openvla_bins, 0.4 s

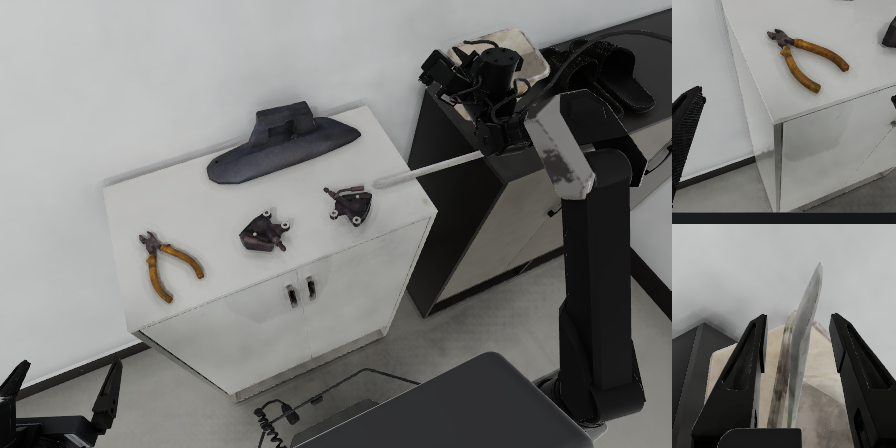R 226 -326 813, -20 -76 62, 54 -61 -58, 38. L -320 173 489, -5 -70 72, 100 -4 3, 106. Camera 670, 0 -51 -86

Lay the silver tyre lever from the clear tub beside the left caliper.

127 127 126 129 128 128 0 128 128 128 128 128 128 255
